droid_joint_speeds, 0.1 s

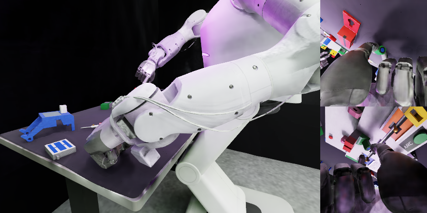R joints 102 -11 -47 63 -118 -39 25, 490 23 97, 22 21 -95, 0 -98 -21, 25, tips -38 -78 198, -35 -109 196, -18 -75 99, 1 -78 90, 19 -87 80. L joints -31 -36 122 89 -123 13 20, 277 479 8, 28 -43 -86, 82 58 -2, 15, tips -40 84 194, -40 108 195, -17 75 101, 3 76 93, 21 82 84. Camera -30 775 243, 47 -85 -26, -88 -48 0

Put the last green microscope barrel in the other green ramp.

[0.00, 0.00, 0.00, 0.00, 0.00, 0.00, 0.00, 0.71, 0.000, 0.000, 0.000, 0.000, 0.000, 0.000, 0.000, 0.000, 0.000, 0.000, 0.000, 0.000, 0.000, 0.000, 0.000, -0.11, 0.00, 0.14, 0.18, 0.06, 0.12, -0.05, 0.96, 0.000, 0.000, 0.000, 0.000, 0.000, 0.000, 0.000, 0.000, 0.000, 0.000, 0.000, 0.000, 0.000, 0.000, 0.000]
